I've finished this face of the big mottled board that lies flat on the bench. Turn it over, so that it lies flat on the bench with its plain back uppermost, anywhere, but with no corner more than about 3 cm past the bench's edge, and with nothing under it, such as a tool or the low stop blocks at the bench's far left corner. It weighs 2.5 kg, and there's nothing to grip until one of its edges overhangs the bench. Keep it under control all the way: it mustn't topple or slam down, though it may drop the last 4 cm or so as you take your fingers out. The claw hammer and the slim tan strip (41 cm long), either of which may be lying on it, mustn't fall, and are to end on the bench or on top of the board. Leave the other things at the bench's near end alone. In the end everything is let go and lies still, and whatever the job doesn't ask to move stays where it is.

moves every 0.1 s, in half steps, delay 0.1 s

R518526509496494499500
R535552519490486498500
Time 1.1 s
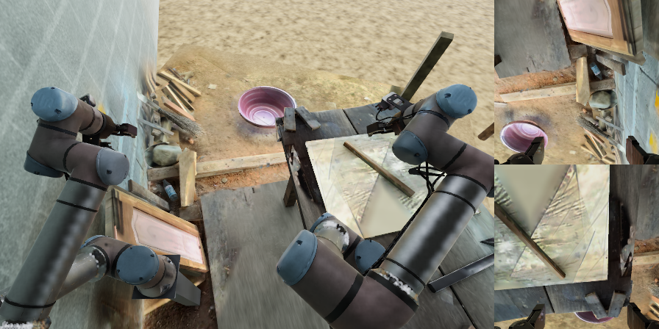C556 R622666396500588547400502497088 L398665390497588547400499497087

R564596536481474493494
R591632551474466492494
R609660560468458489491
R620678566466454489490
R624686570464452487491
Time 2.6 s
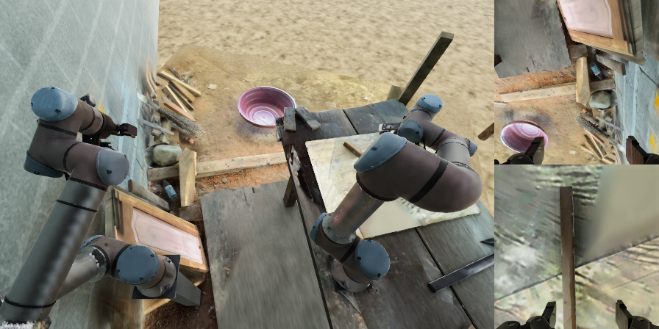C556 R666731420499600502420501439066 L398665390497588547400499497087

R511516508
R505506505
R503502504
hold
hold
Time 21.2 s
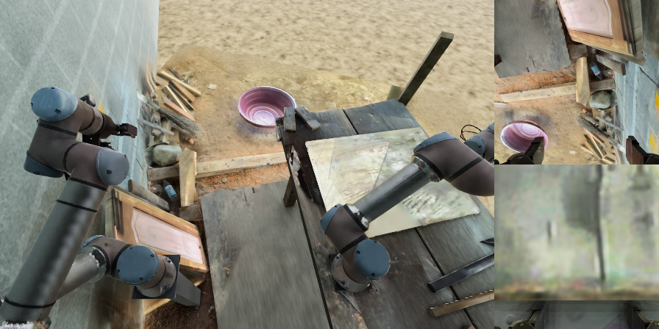C556 R771774429500600500486500599088 L398665390497588547400499497087

R463492485502500500500
R460496480500502500500
R456498477
R460500478500504500500
R460500478
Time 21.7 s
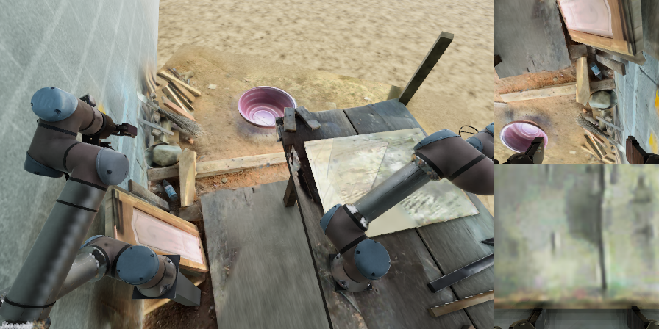C556 R766773427500600500486500599087 L398665390497588547400499497087

R460500476500504500500
R458500476500506500500
R458500474
R462500478
R462500478
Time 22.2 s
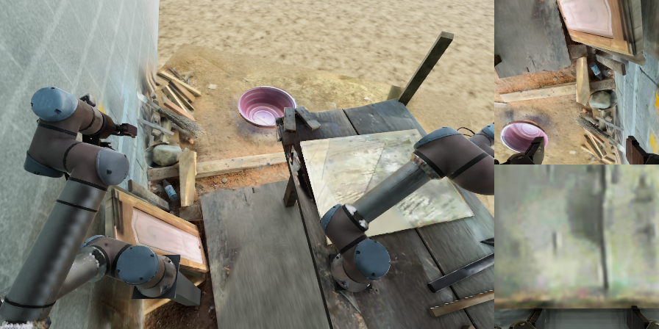C556 R760773423500600500488500599087 L398665390497588547400499497087

R460500480
R456500480500504502500
R453500481
R451500483
R451500483
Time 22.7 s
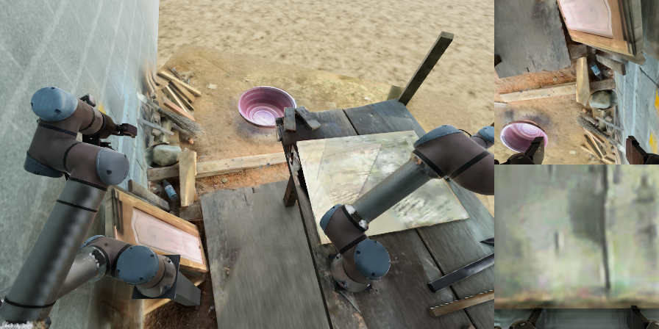C556 R754773420500600500490500600087 L398665390497588547400499497087

R449500484500502500500
R449500484
R458500488
R458500490
R456500493
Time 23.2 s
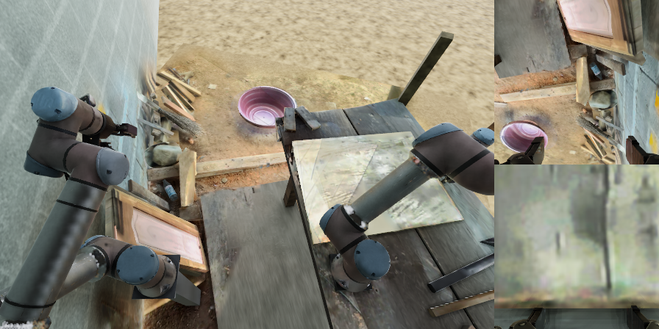C556 R748773418500600500491500600087 L398665390497588547400499497087

R453500495
R451500496
R449500496
R447500496
R446500494500502500500
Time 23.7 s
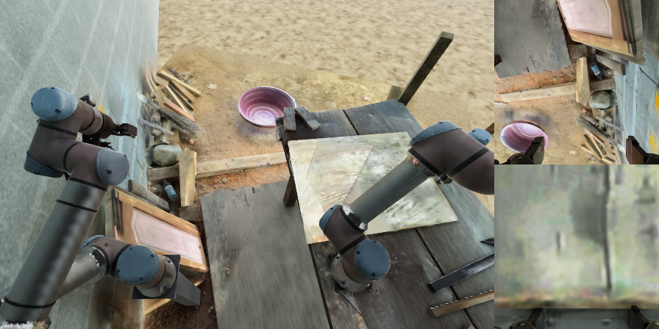C556 R741773417500600500491500600087 L398665390497588547400499497087

R446500494
R447500498
R447500500
R446500502500498502500
R446502504
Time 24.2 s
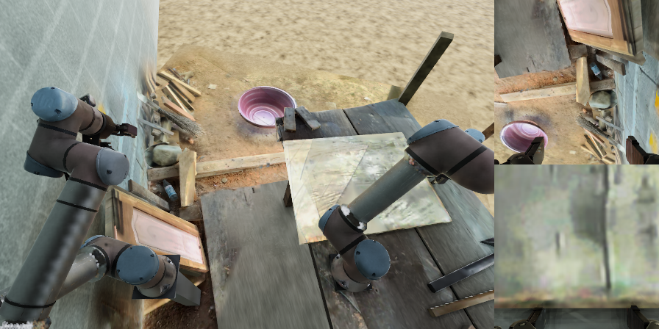C556 R733773416501600500492500600087 L398665390497588547400499497087

R446502506
R446502506
R444500507
R444500507
R456500505
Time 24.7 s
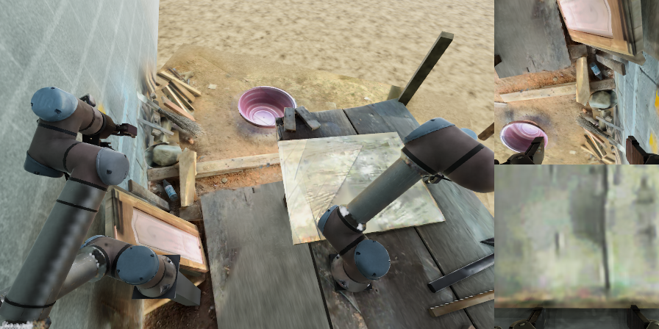C556 R726773417500600500491500600087 L398665390497588547400499497087

R457500507500496500500
R457502509
R453502511
R451502512500494500500
R457502511
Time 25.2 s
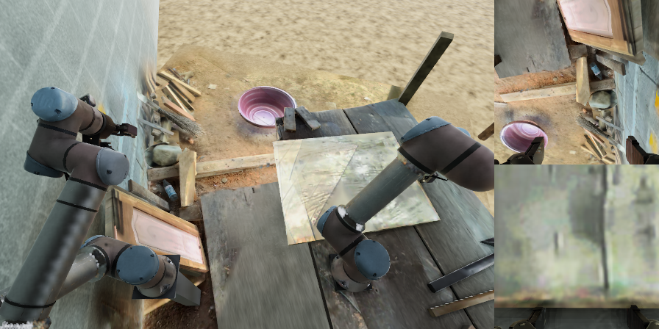C556 R720773418500600500490500599087 L398665390497588547400499497087

R459500510
R461500510
R461500510
R463500510500496502500
R465500510
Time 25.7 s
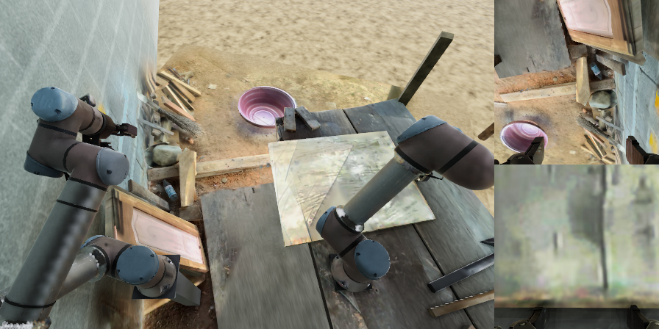C556 R714772420501600500488500599087 L398665390497588547400499497087

R467502509
R469502507
R475502506
R493482505
R511462504
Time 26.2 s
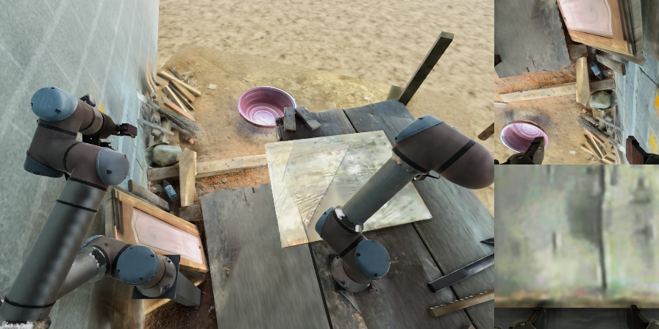C556 R711772421500600500487500599087 L398665390497588547400499497087

R515462504
R515466504
R510478500
R504488499
R500500500
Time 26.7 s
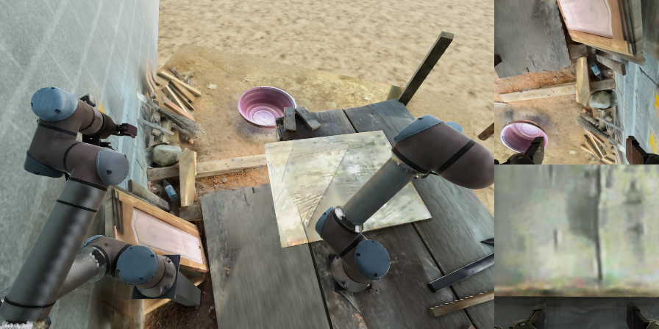C556 R712768421500600500487500599087 L398665390497588547400499497087

R500500500
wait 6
R496468499502492498500
R490436498502486498500
R457392497505466493500
R424358494506450489500
R371368492510434484500
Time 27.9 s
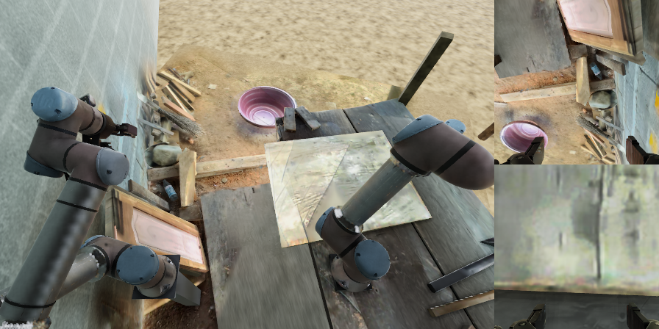C556 R710762421501600501480499598087 L398665390497588547400499497087

R330390490511424480500
R298424487511420478500
R279450486513416478500
R269466486513416478500
R265476484513416478500
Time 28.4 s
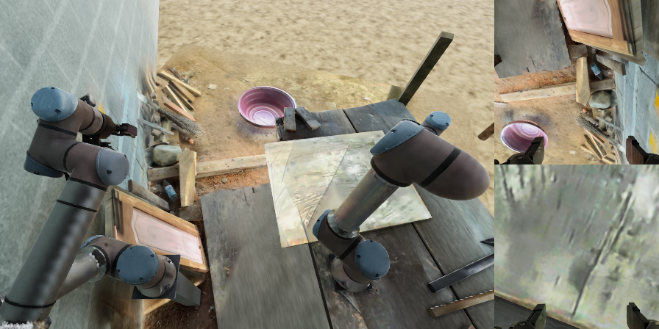C556 R682746420510599510441498581087 L398665390497588547400499497087

R261480485513416478500
R261482485512416476500
R258484483510416476500
R258484483510416476500
R258484483510416476500
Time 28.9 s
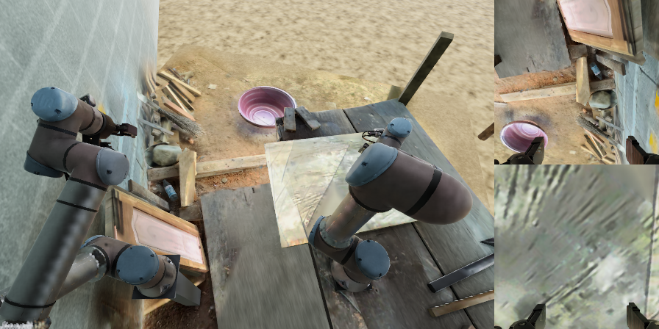C556 R646743418515597521412503548087 L398665390497588547400499497087

R258484481510418476500
R260486479510422474500
R261486475510426470500
R262488466509436464500
R263488462508442460500
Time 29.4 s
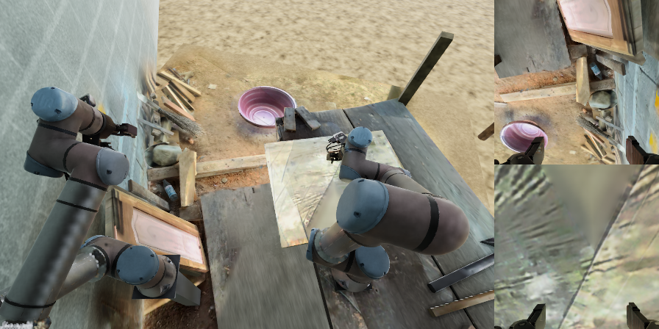C556 R609741415517593533401514509087 L398665390497588547400499497087

R266488454507454454493
R267490447508462448493
R270492439507474442488
R271490435510482436488
R272494428509490430488
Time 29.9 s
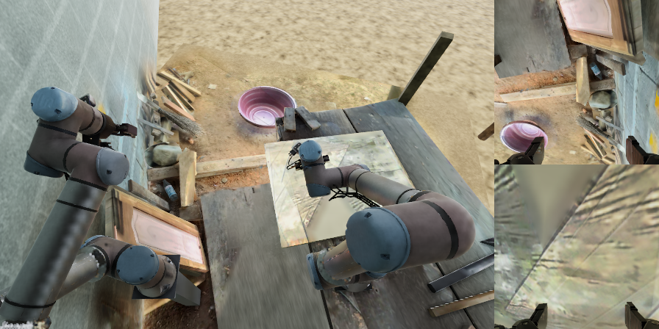C556 R578740409530587539407536491082 L398665390497588547400499497087

R272494424511494427491
R280510425513494417489
R288526426516496408491
R322558437516494398491
R354586448518494392493
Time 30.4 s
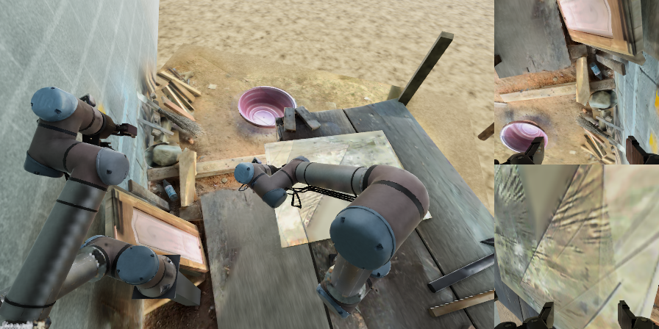C556 R545741398561567543429570491070 L398665390497588547400499497087

R401616463519494388495
R437640475519494386500
R470638487516494398500
R489632496512494409500
R498598498508494434500
